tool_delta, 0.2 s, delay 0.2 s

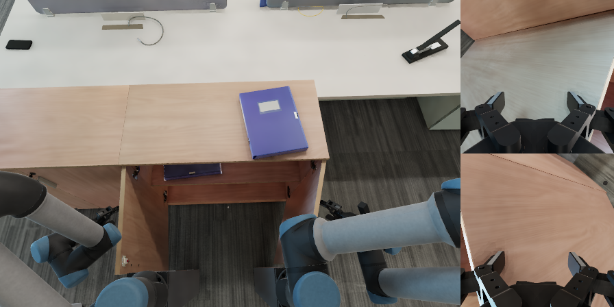R 393 1116 224, -50 69 53, 47 73 -50, 85. L -488 1114 199, 48 71 52, 48 -71 52, 85. Camera 1442, 0 92 40, 100 1 0

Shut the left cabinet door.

R487485517500500500501 L479514517500499500501
